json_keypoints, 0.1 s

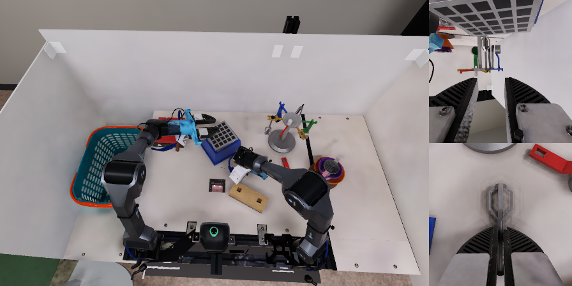R 328 -129 170, 28 -32 -91, -75 -67 1, 7. L 432 56 328, 34 -88 -33, 93 36 2, 33. Camera -89 29 1077, 50 3 -86, 4 -100 -1
{"right": {"points": [295.2, -89.9, 279.0, 338.3, -119.8, 170.3, 318.5, -137.5, 170.5]}, "left": {"points": [391.4, 162.0, 368.1, 457.3, 65.9, 328.9, 407.3, 47.0, 327.9]}}

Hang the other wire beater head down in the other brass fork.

{"right": {"points": [294.4, -91.6, 292.5, 334.7, -124.2, 183.9, 319.7, -137.5, 184.2]}, "left": {"points": [391.5, 162.2, 368.2, 457.8, 66.2, 328.9, 407.1, 47.0, 327.9]}}
